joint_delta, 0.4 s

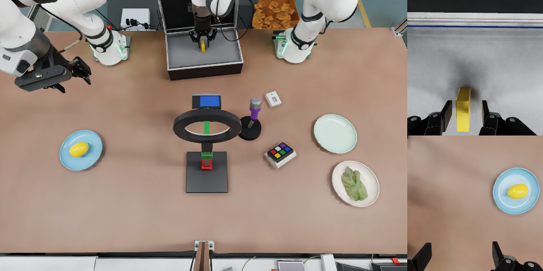R joints 26 -19 -11 -125 -3 106 -3, 441 -416 367, 0 0 -100, 35 -94 0, 84. L joints -64 12 -26 -132 17 140 72, 33 9 115, 11 2 -99, -11 99 0, 45. Camera 820 19 943, -33 -1 -94, 0 100 -1

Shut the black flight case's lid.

R500500500500500500500499 L505496495501494498506501
